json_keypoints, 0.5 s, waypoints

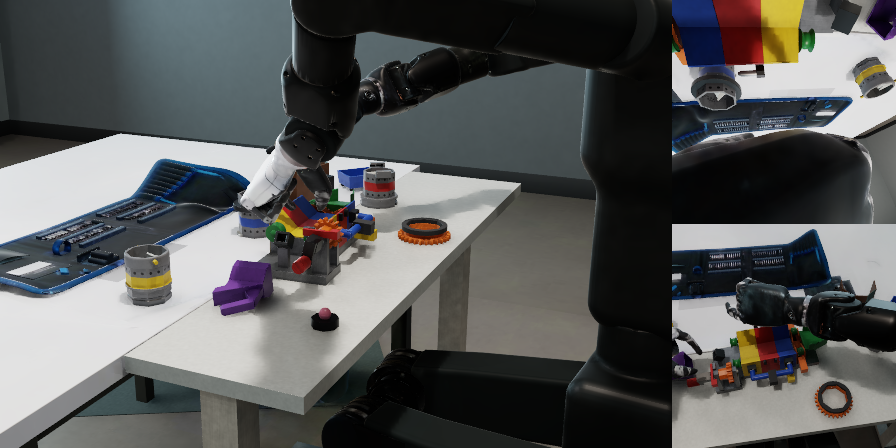R 536 104 170, 64 34 -69, -31 94 18, 65, tips -34 76 169, -36 156 179, -33 94 115, -52 95 113, -70 99 108. L 418 207 123, -8 -71 -70, 99 0 -11, 40, tips 3 87 165, 5 148 178, 14 99 111, 32 102 111, 50 107 111. Camera -226 1169 466, 50 -81 -30, -85 -53 0
{"right": {"points": [459.0, 62.9, 252.9, 548.8, 64.1, 162.8, 523.0, 143.3, 177.8], "thumb": [-33.6, 76.0, 169.4], "index": [-36.1, 156.4, 178.7], "middle": [-33.2, 93.7, 115.2], "ring": [-51.9, 94.7, 112.6], "little": [-70.2, 98.7, 108.5]}, "left": {"points": [427.2, 291.5, 208.0, 447.9, 207.0, 120.1, 388.3, 206.7, 126.8], "thumb": [3.2, 87.4, 164.8], "index": [5.3, 148.1, 178.3], "middle": [13.5, 99.0, 111.3], "ring": [32.1, 102.1, 110.7], "little": [49.7, 107.2, 110.6]}}

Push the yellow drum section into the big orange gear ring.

{"right": {"points": [459.0, 62.9, 252.9, 549.5, 62.3, 162.5, 522.4, 145.2, 178.3], "thumb": [-33.6, 76.5, 169.3], "index": [-36.1, 155.6, 178.8]}, "left": {"points": [494.4, 280.3, 184.4, 514.7, 195.3, 96.0, 452.1, 188.8, 111.7], "thumb": [3.3, 88.3, 164.6], "index": [5.3, 147.6, 178.2]}}
